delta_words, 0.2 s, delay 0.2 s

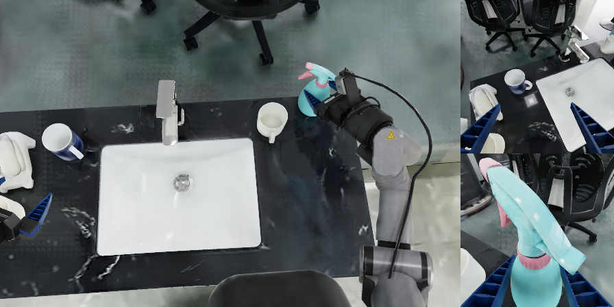R 230 920 491, -50 43 76, 84 0 55, 59. L -412 757 173, 26 58 77, 95 0 -31, 101. Camera 1015, 0 95 32, 100 0 0

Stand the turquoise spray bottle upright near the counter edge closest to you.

R right 1 up 39 near 37 ccw 2 close 41
